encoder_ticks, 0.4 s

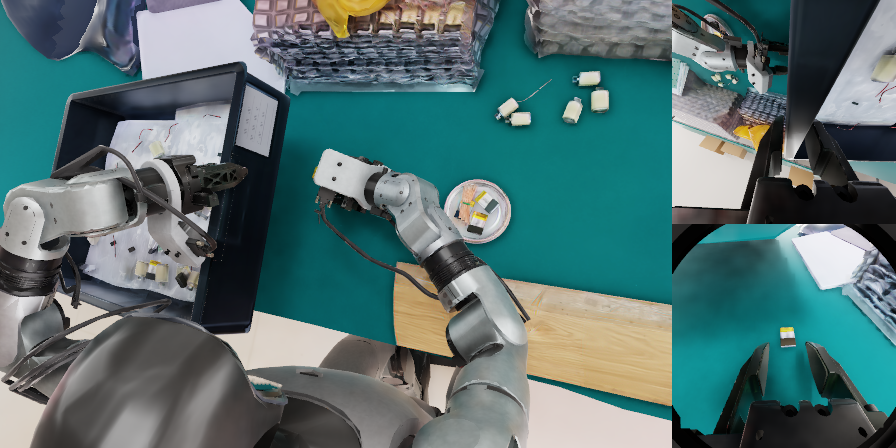R joints -47 -4 32 27 3 17 39, 299 103 25, 25 84 -48, 95 -30 -1, 40. L joints -99 96 -66 -13 9 -57 -59, 262 156 219, 39 -27 -88, 7 96 -27, 20. Camera 150 -172 703, 11 36 -93, 9 -93 -35
1511,2003,2410,2350,2081,2244,2490,40,923,3138,1302,1905,2150,1405,1377,20

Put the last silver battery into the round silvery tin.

1505,2007,2413,2353,2076,2236,2491,40,923,3138,1302,1905,2150,1405,1377,0
